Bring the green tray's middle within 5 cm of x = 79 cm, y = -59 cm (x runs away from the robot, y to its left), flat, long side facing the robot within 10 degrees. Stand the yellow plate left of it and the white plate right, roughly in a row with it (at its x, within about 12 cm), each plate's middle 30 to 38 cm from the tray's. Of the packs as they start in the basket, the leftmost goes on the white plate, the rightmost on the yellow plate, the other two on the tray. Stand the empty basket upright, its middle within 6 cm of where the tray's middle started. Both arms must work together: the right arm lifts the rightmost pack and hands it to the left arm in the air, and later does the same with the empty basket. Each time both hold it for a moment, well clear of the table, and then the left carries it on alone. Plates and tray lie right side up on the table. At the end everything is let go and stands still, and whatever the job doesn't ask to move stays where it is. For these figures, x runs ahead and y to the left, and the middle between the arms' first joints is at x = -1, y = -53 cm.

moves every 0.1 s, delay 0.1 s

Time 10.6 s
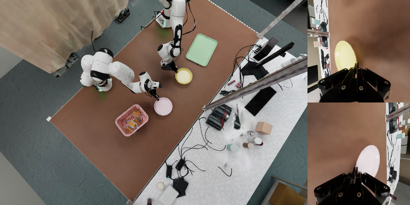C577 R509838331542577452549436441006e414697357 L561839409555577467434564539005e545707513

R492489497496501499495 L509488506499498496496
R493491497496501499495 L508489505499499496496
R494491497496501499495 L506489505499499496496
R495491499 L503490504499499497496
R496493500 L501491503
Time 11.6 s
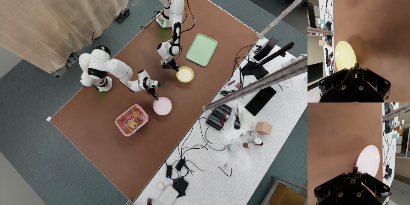C577 R507835330543574448547433443006e411695359 L564835411558574467436567537005e543704515

R501503499 L500503499
R501502500 L499502499
R501502500 L499502499
R501502501 L499502499
R501502501 L499502499
R501502501 L499502499
R501502500 L499502499
R501502500 L499502499
R501502500 L499502499
R501502500 L499502499
R502502500 L499502499
R502501500 L499502499
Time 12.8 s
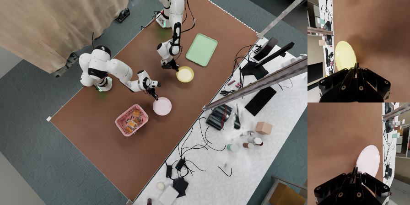C577 R506835330543574448548433443006e411695359 L564835411558574467436567537005e543704515

R507501492501501500495 L508502499
R512501485501503500495 L517502498
R518502475501505500495 L530501498
R521504468501507501495 L541501498
R523505463501508502495 L546501497
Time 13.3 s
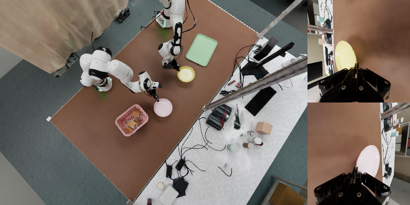C577 R510835324542573446544432441006e413697357 L570836412559574468435567535005e545705515

R524506461501508502495 L548501497500503500496
R525506460501507502495 L547502497500504500496
R525507460501507503495 L545502496500504500496
R526507460501507503495 L544501496501504500496
R526507461501507503495 L544501495501504499496
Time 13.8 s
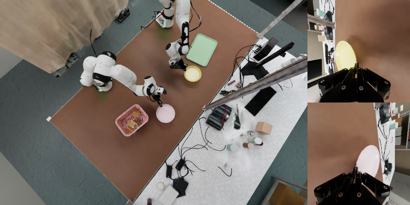C577 R518835310536573443537432436006e418703353 L588836413559575469434567535005e551705515

R526510461501507503495 L545501494501504499496
R525513462502507503495 L545501494500504499496
R522521467504506504495 L545502495500504500496
R518528472506505505495 L545502495500504500496
R513530482506503505495 L546502495501505500496
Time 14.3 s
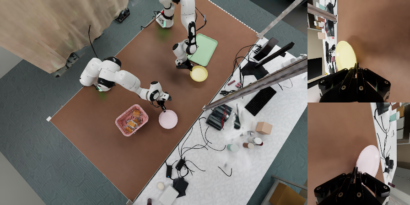C577 R526839297529575441531434431006e424711347 L604836413559575469434567534005e557707515

R510530490507501505495 L546502495501505499496
R508521496505500504495 L546502495500505499496
R506511499504499503495 L545502495500504499496
R505504500503499502495 L544506495501504500496
R503502501503499502495 L540508494501504501496
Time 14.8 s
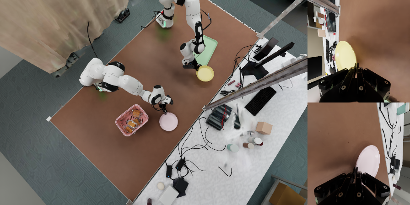C577 R528846294526578443532437429006e427717344 L620837414559575469434567535005e563710515

R501503501503499502495 L531508494501504501496
R501503501503499502495 L524513494502504502496
R500504501502499502495 L517515494502504503496
R499504501 L512516494502503503496
R499505502 L510515495502503503496
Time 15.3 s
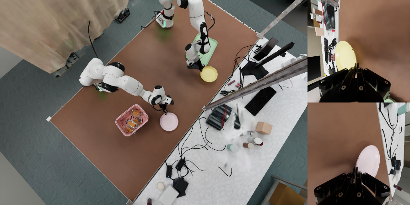C577 R529846294526579445533439428006e427717343 L631841414557576469433565536005e569714514

R499505502 L507511495502503503496
R499504502 L505510495502503503496
R499503502 L503509496502502503496
R499502501 L502510496502502503496
R499502501 L501511496502502503496
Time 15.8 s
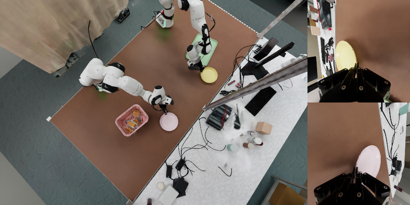C577 R529847294525580445534440428007e427718343 L632845413555578471432562538005e571718513

L501510496501502503496
L502507497501502503496
L502504497501502502496
L501502497500503502496
L501501497500503502496
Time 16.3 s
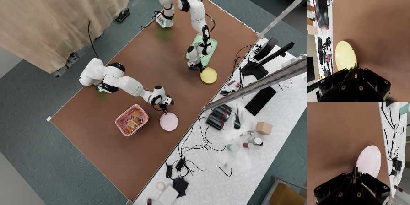C577 R529847294525580445534440428007e427718343 L633847413554579471431561538005e573719512

L500501497
L501501497
L501501498
hold
hold
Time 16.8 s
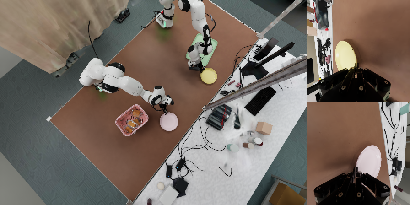C577 R529847295525580445534440428007e427718343 L633847413552580470431560540005e573719513

hold
L498501500
hold
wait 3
R499499501500500500523 L499500501500500500525
R499498502500500500523 L498500501500500500525
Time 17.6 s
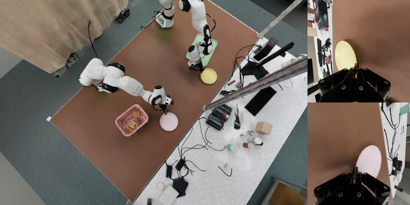C577 R529847295525580445534440428007e427718343 L633847412552580470431560540007e574720513

R498498502500500500522 L498500502500500499523
R500495501500500499513 L498499502500499499513
R499485505 L493491505
R496479511 L488484508
R490468518500502499500 L480476516
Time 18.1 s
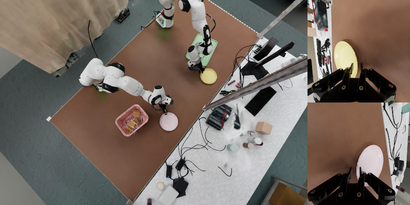C577 R528849297524581447534441427030e427717343 L632848412551580470431559541030e573718513

R484457521500505499500 L475468524501499499500
R477452511501512498500 L476468536501498500500
R472452502503518498500 L480471547501497501500
R470456494504523498500 L484478555502497502496
R469461489505525498500 L487484560502497502500
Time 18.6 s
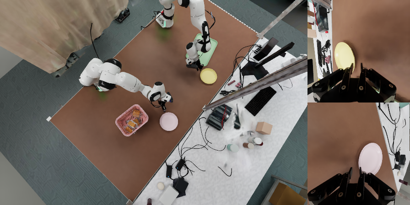C577 R522839302517584448521446419030e422710346 L624842419549582471430557542029e570711517

R470464488505526497500 L489487561502498502500
R471466487506526497500 L490487561501498503500
R472466488506526497500 L490487560501498503500
R473465488506526497500 L490486559501498503500
R473465488505526497500 L490486558501498502500
